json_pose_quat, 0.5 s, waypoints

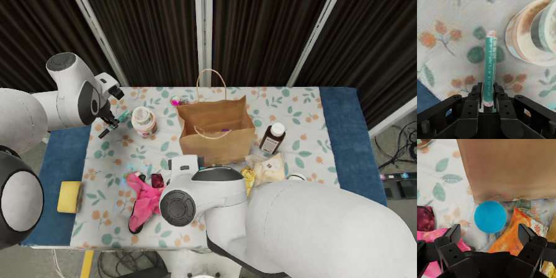R 390 61 90, 40 2 -92, 17 -98 6, 81. L 569 378 64, -1 -1 -100, -56 -83 1, 15. Camera 196 -17 884, 39 6 -92, 10 -99 -2
{"right": {"position": [0.390, 0.061, 0.090], "rotation": [0.011, 0.975, 0.090, 0.204], "gripper": 0.081}, "left": {"position": [0.569, 0.378, 0.064], "rotation": [0.006, 0.956, -0.295, -0.001], "gripper": 0.015}}

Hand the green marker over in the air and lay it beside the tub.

{"right": {"position": [0.391, 0.058, 0.089], "rotation": [0.014, 0.975, 0.089, 0.205]}, "left": {"position": [0.571, 0.378, 0.064], "rotation": [0.002, 0.955, -0.295, 0.002], "gripper": 0.000}}
